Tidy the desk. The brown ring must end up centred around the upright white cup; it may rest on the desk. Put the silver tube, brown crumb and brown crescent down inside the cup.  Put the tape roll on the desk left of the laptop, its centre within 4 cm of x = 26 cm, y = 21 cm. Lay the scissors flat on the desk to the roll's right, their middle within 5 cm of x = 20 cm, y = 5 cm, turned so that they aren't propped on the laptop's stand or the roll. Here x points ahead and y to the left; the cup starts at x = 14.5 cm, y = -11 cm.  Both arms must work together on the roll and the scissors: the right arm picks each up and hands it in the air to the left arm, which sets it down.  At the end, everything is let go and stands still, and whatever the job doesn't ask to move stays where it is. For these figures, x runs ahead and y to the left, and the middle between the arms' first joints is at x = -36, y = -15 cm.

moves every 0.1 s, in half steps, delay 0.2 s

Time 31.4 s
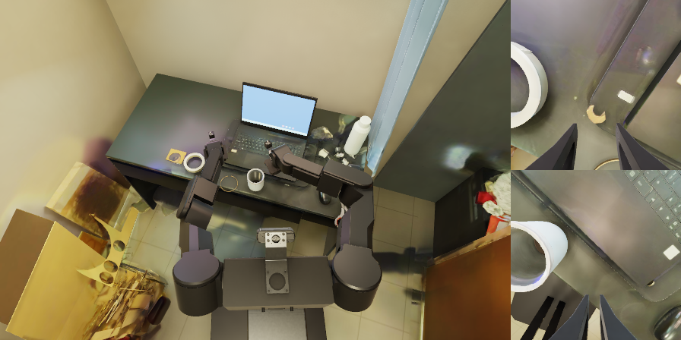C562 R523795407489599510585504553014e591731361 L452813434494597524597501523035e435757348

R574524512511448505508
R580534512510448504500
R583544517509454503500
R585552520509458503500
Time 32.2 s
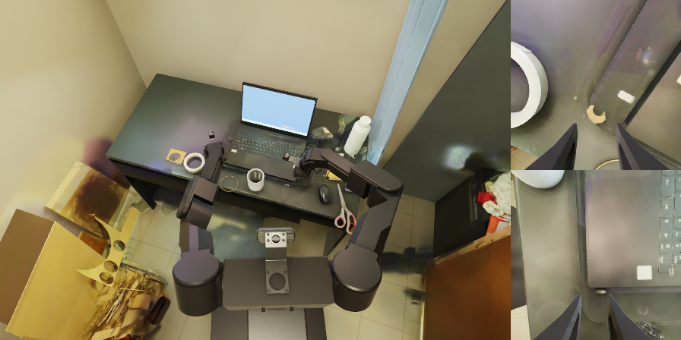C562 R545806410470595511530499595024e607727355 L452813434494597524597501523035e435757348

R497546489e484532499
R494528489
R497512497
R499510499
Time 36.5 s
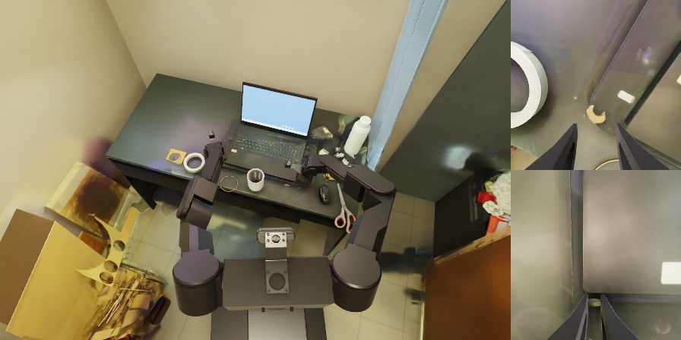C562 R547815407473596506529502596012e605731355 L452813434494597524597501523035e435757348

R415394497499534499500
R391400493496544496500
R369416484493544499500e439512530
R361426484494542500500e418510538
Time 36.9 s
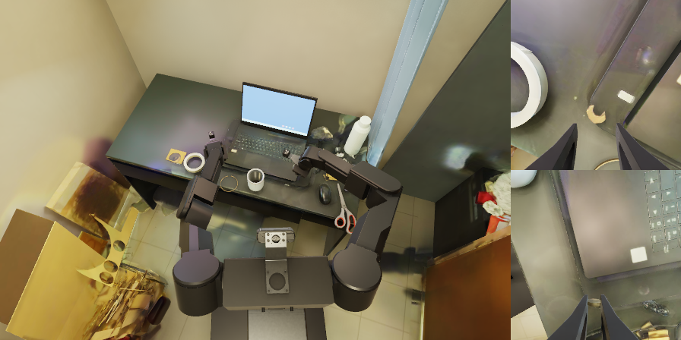C562 R541799408485598509559502581012e604728357 L452813434494597524597501523035e435757348

R369440487493546499500
R378450486491546495500
R374458491493544496500
R373468495494544495500e357466535
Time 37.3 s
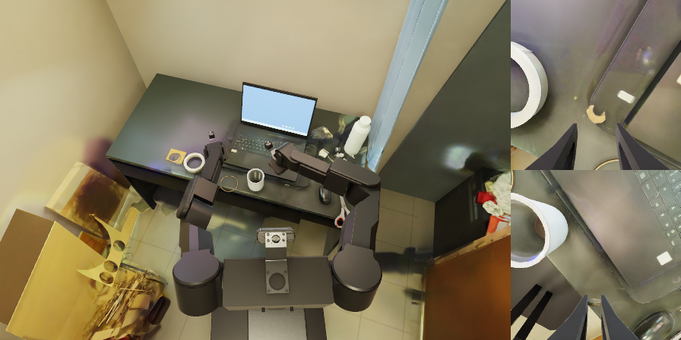C562 R517790404494600506584502554012e586728363 L452813434494597524597501523035e435757348

R407504503496536493500e380474522
R441526510498524493500
R482540510497520497500
R503546506496514499500
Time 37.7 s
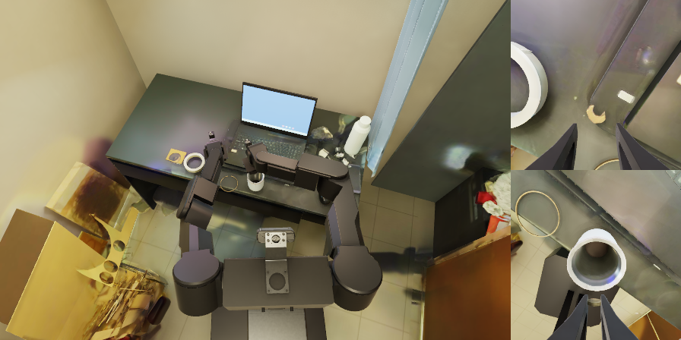C562 R495787403498600504594501534012e565726368 L452813434494597524597501523035e435757348

R507530501496506499500e492498500
R503510503e494486503
R503494508
R498484514
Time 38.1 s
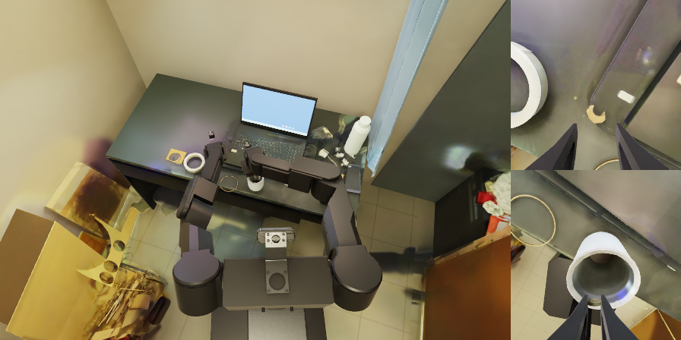C562 R496796401500600499596500529012e560728368 L452813434494597524597501523035e435757348

R497488511
R496490510
R497492509
R497494506
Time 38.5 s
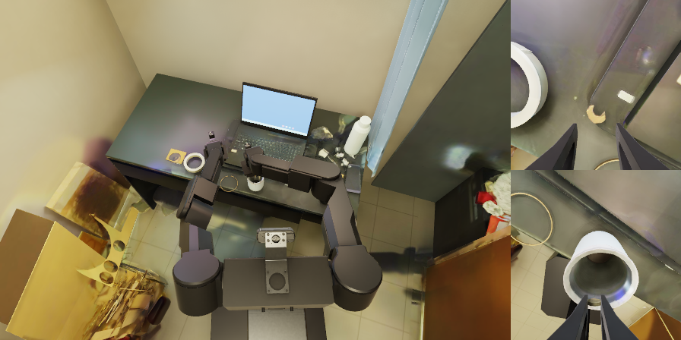C562 R496795402500600500596500529012e560727368 L452813434494597524597501523035e435757348

R499494504
R500496503
hold
hold
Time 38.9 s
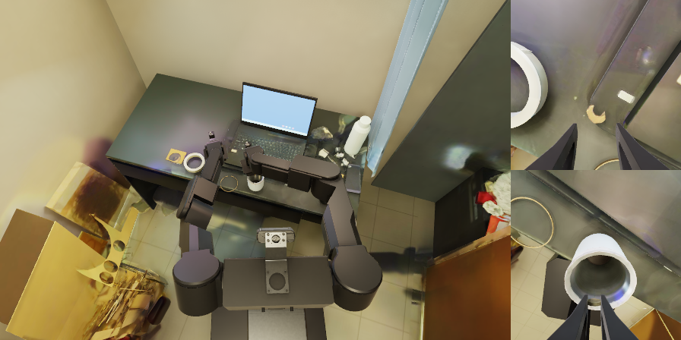C562 R496794403499600501596500528012e560727368 L452813434494597524597501523035e435757348

hold
R504512504
R507524510
R510542507
R508554500
R503564489e487524493
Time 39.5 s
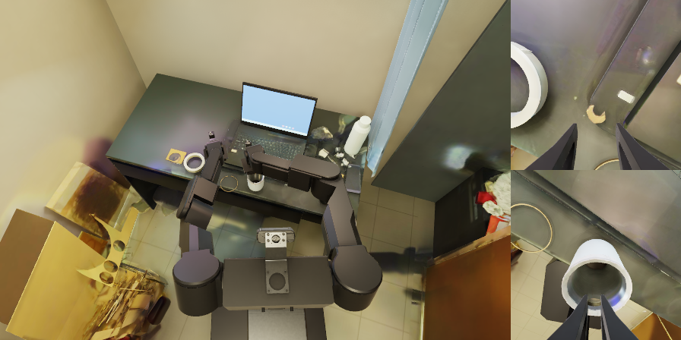C562 R497795406499600504596500528012e559727368 L452813434494597524597501523035e435757348

R500562489e484522493
R504548490
R505540489
R505538486
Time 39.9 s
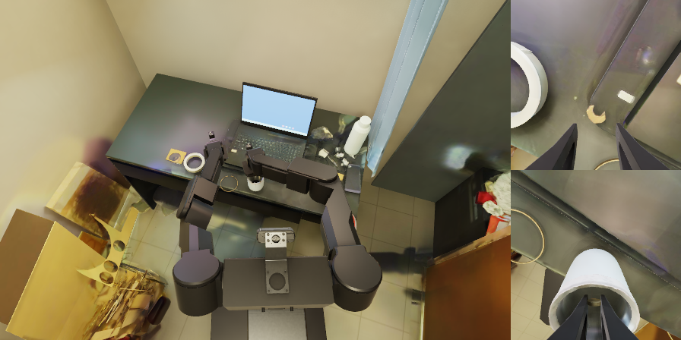C562 R497804407498600503596501527012e558730367 L452813434494597524597501523035e435757348

R503534489
R501528487497500497505
R503520489
R504518487
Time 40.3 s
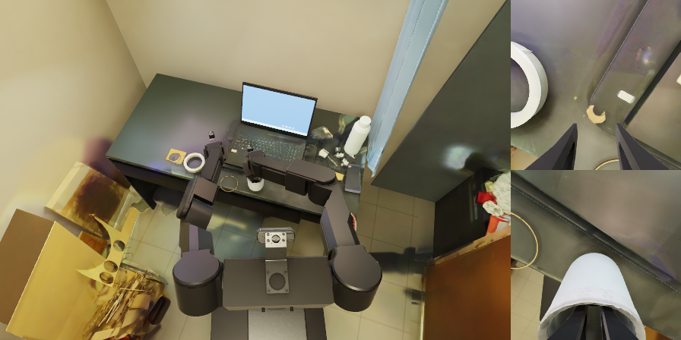C562 R497807407498600503596501527012e557732367 L452813434494597524597501523035e435757348

R504518487
R504518487
R504518487
R504514490
